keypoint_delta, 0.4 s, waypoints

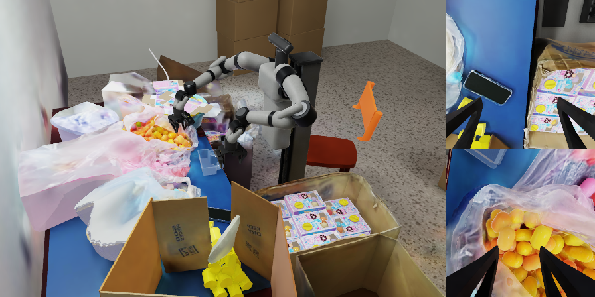R -230 1133 1834, 1 100 0, -74 0 -67, 47. L 35 1098 1481, 0 100 1, 94 0 35, 89. Camera 1296, 0 56 83, 100 0 0

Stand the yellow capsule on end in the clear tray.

R442530502516501480481501520
